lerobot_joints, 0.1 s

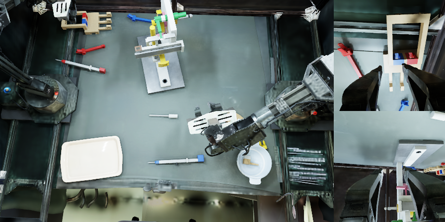R joints 30 9 18 -40 82 -63, -47 -115 137, 66 13 -74, -27 96 -6, 31. L joints 78 -1 26 0 63 -108, 316 392 100, 0 0 -100, 100 10 0, 31. Camera -303 -5 972, 27 2 -96, 4 -100 -1
{"right_j1.pos": 30.4, "right_j2.pos": 9.0, "right_j3.pos": 18.1, "right_j4.pos": -40.0, "right_j5.pos": 81.6, "right_j6.pos": -62.6, "right_grip.pos": 48, "left_j1.pos": 78.2, "left_j2.pos": -1.3, "left_j3.pos": 26.2, "left_j4.pos": -0.2, "left_j5.pos": 63.5, "left_j6.pos": -108.4, "left_grip.pos": 49}

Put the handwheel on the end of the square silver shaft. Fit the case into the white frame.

{"right_j1.pos": 33.2, "right_j2.pos": 12.8, "right_j3.pos": 15.9, "right_j4.pos": -36.2, "right_j5.pos": 86.6, "right_j6.pos": -70.2, "right_grip.pos": 48, "left_j1.pos": 78.2, "left_j2.pos": -1.3, "left_j3.pos": 26.2, "left_j4.pos": -0.2, "left_j5.pos": 63.5, "left_j6.pos": -108.4, "left_grip.pos": 48}
